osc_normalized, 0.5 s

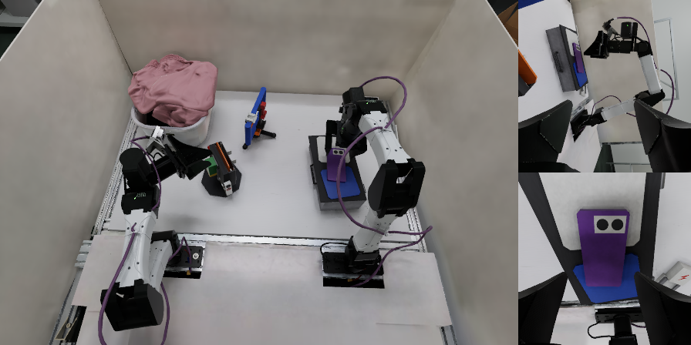R 359 -262 158, 24 0 -97, -7 -100 -1, 86. L 224 182 300, 66 -75 -4, -15 -19 97, 82. Camera -200 26 988, 49 0 -87, 4 -100 2

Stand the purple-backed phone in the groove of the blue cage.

[0.060, -0.011, -0.077, -0.014, -0.065, 0.000, -1.00, -0.002, -0.001, 0.006, -0.007, 0.004, 0.001, -0.92]
